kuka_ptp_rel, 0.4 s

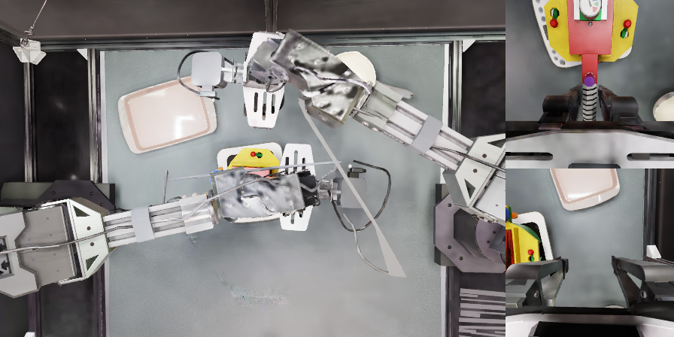R joints -31 35 -35 6 76 -28, 275 28 166, 1 27 -96, 100 -4 0, 53. L joints 12 33 -24 -1 75 11, 100 -50 142, -2 -8 -100, 100 -5 -1, 19. Camera 149 -1 773, -3 6 -100, 0 -100 -6

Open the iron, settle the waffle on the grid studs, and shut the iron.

R: GRIP(54.8)
L: PTP_REL {A1 2.45, A2 -16.63, A3 20.79, A4 -6.69, A5 -20.09, A6 6.37}
L: GRIP(13.4)
